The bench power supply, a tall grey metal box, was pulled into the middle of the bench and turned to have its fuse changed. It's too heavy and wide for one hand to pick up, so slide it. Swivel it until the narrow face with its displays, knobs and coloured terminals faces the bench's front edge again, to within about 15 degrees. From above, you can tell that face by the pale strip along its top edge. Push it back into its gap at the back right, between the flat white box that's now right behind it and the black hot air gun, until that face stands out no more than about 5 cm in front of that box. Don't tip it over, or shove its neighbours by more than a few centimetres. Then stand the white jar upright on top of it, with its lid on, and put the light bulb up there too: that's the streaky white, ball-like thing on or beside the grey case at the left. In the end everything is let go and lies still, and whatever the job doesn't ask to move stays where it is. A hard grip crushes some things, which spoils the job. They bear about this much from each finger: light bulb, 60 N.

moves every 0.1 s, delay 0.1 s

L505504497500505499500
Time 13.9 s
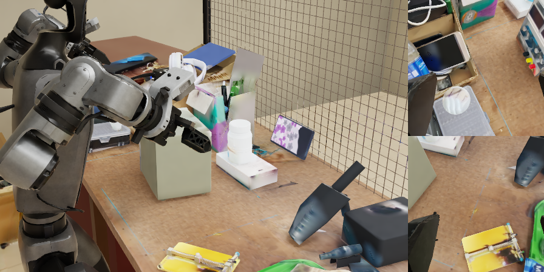C523 R493583438552561559573504432080e435574403 L435584564581559505506499400080e372580544

L509508494500509499500
L516513489500516498500
L520517487501520498500
L522519486501522498500e503503502
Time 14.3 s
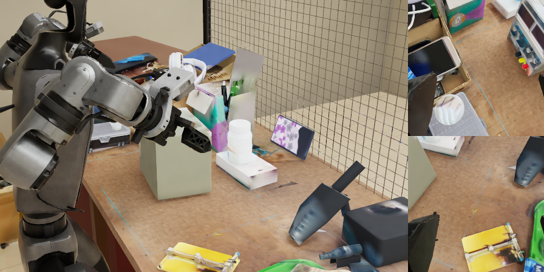C523 R493583438552561559573504432080e435574403 L438587561582557494494498400080e373581544

L522520486501523498500e505501505
L522520485501523498500
L522519484501523498500
L522519484501523498500
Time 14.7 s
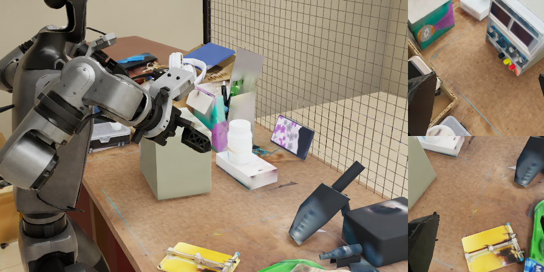C523 R493583438552561559573504432080e435574403 L446593556579555472468498405080e375582546

L522520484500523498500
L521520484500524498500
L521521484500524498500
L520521484500524498500
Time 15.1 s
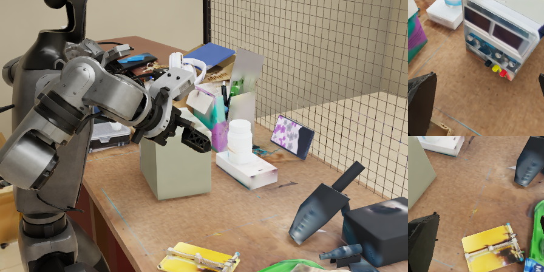C523 R493583438552561559573504432080e435574403 L454599551570552451444499417080e381582551

L520521484499523498500
L519521484498523499500
L517522484498522500500
L509518489498515501500
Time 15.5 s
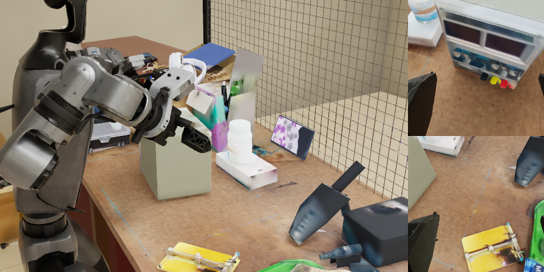C523 R493583438552561559573504432080e435574403 L461604546559549436426501433080e390581557

L506519490499514502500
L507515491499513501500
L510511491500514499500
L506509494501510501500
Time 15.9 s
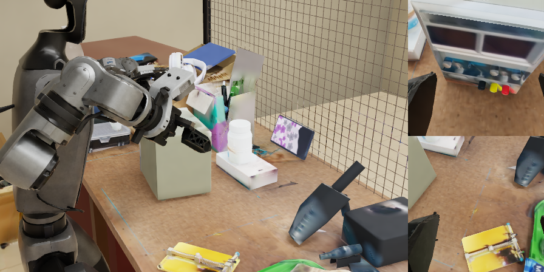C523 R493583438552561559573504432080e435574403 L466611542545546424414500449080e401586559

L505506495501509500500
L505503496501508499500e513498502
L506501496501507498500e512497502
L505500496501506498500
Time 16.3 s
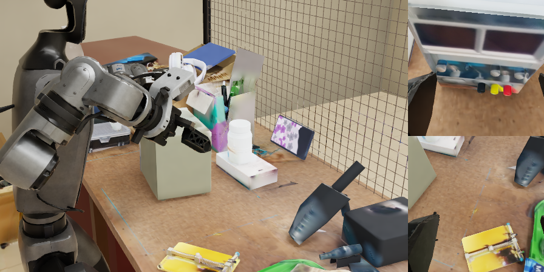C523 R493583438552561559573504432080e435574403 L468614540537547420410498457080e406590559

L506499495499506497500
L506498495500506497500
L506499497501506498500
L504497498501504498500
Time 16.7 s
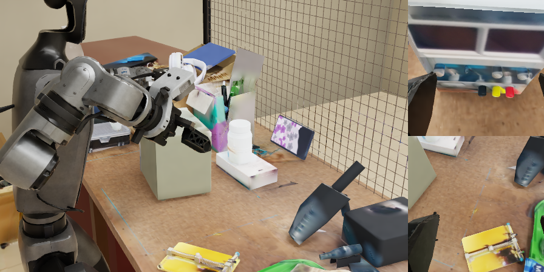C523 R493583438552561560573504432080e435574403 L469616539532546417407498463080e410590559

L504495499501503497500e504494502
L502494500501502497500e501492503
L503492499500501497500
L503492499500501497500
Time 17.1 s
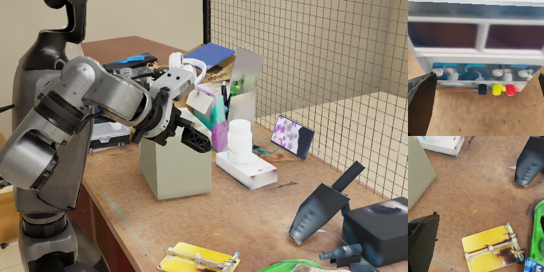C523 R493583438552561560573504432080e435574403 L469617539529547417406497466080e412589560

L503491500501501497500
L503492500
L502495500
L501497500
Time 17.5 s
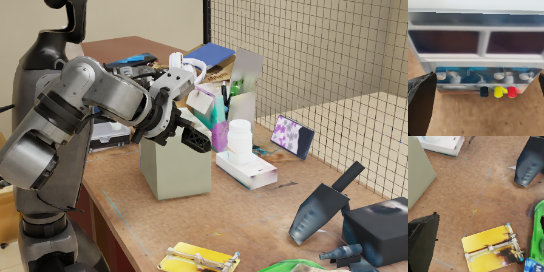C523 R493583438552561560573504432080e435574403 L470616539529547417406499466080e412589560

hold
hold
hold
hold
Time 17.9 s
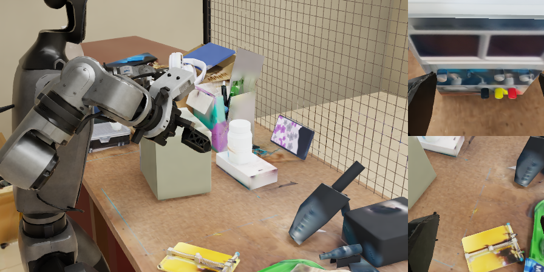C523 R493583438552561560573504432080e435574403 L470615539529547417406500467080e412589560

hold
L503500494499500500500
L505499488
L507499485498499499500
L506500484
L502499478498494500500
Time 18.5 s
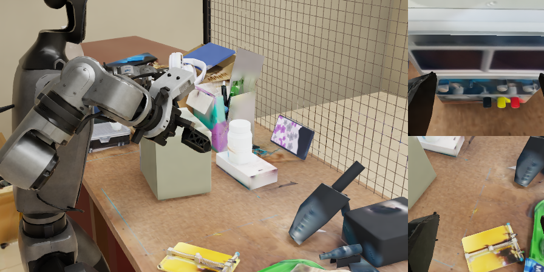C523 R493583438552561560573504432080e435574403 L472614536531546417406501466080e411588560

L497500472497488500500
L495498463499483500500
L496494456500482499500e474479501
L499493455501481502500
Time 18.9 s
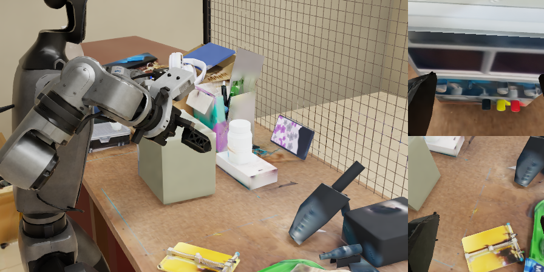C523 R493583438552561560573504432080e435574403 L471616530541547422412499453080e405586560

L500493454498481505500
L501494453495480507500
L501497459496481509500
L500499470496487507500
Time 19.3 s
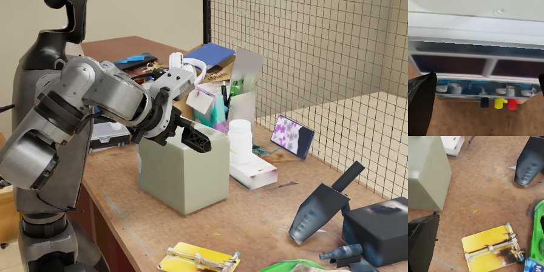C523 R493583438552561560573504432080e435574403 L471614515558552437429494430080e402581561

L500501476497490507500
L500503481497490507500
L501502479497491506500
L501502482497492505500
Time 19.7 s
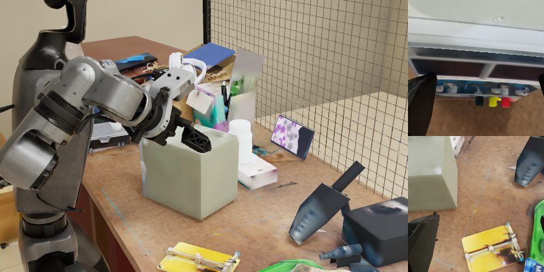C523 R493583438552561560573504432080e435574403 L472613508562555443438489422080e407585561

L501502486497494504500
L501502489497495503500
L502501491497495502500
L503500491498496502500
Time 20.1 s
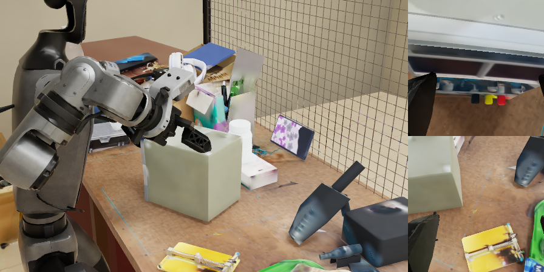C523 R493583438552561560573504432080e435574403 L472614503563557448446485417080e413589560

L504499491498496502500
L504499490497496502500
L504499491497495501500
L504499494497496501500
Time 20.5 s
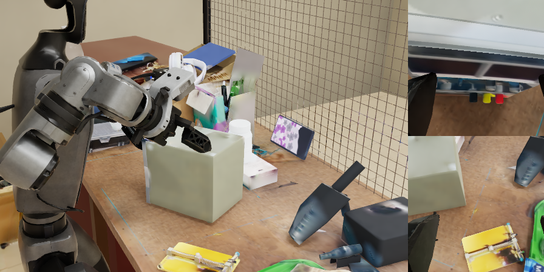C523 R493583438552561560573504432080e435574403 L473614501564558450449484416080e417590559

L503499497498498500500
L503499498
L503499498
L503499498
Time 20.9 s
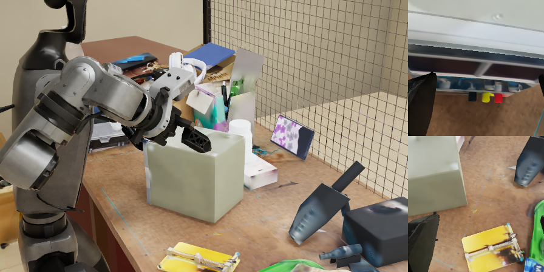C523 R493583438552561560573504432080e435574403 L473614500564559451451483415080e418591559

L503499499
L503499499
L502499500
hold
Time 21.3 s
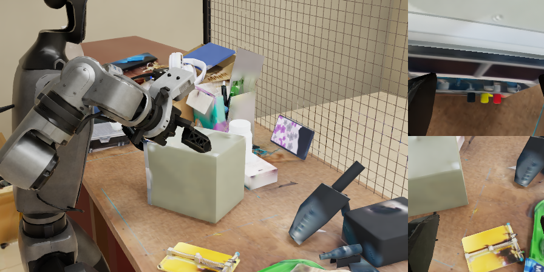C523 R493583438552561560573504432080e435574403 L473614499564558450451481415080e418592558

hold
hold
L505499492499494502500
L509499483499489504500
L514500473497483507500
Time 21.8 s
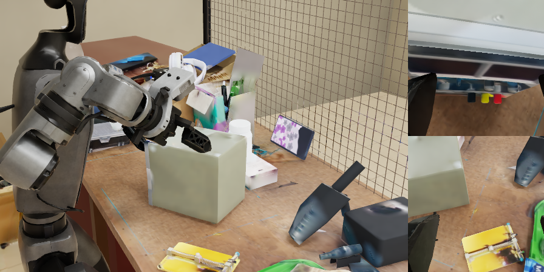C523 R493583438552561560573504432080e435574403 L475613498566558452454481413080e421593557

L515502470497481510500
L516505470497479511500e549505466
L518506472496479510500
L521508476498478507500
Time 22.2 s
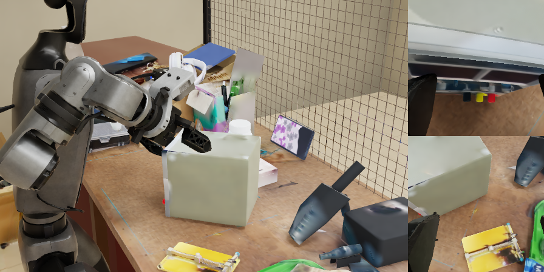C523 R493583438552561560573504432080e435574403 L481611488572559463473475407080e437597548

L526506479501477503500
L531503483503475500500
L534502486503475499500
L534504488502475500500
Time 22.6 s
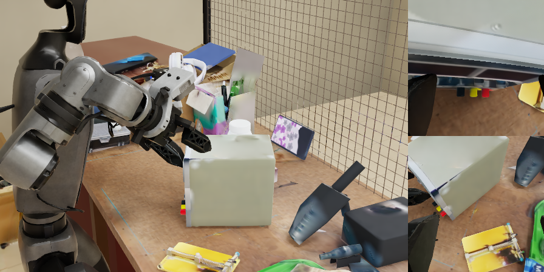C523 R493583438552561560573504432080e435574403 L488612477574563479498470405080e449598531

L532509488500474503500
L535508492501474503500
L539506495502474501500
L541503502502475500500
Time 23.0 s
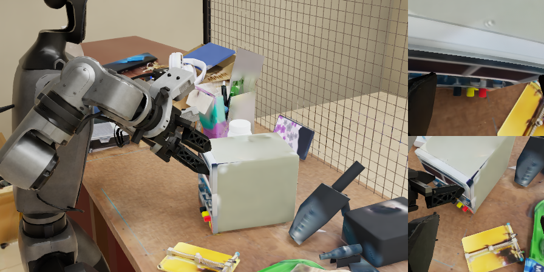C523 R493583438552561560573504432080e435574403 L500613469577563502526470408080e458585515

L542500508502477500500
L539499518501485498500
L536499525501491497500
L534499529501495495500e500507506
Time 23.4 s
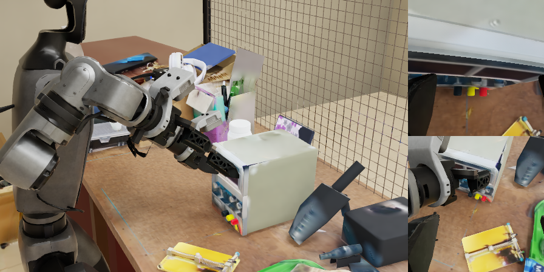C523 R493583438552561560573504432080e435574403 L511613467576563516544468416080e456585502

L530499526501497495500e499509505
L523498520501498496500
L520497517502499496500
L518497515502499496500
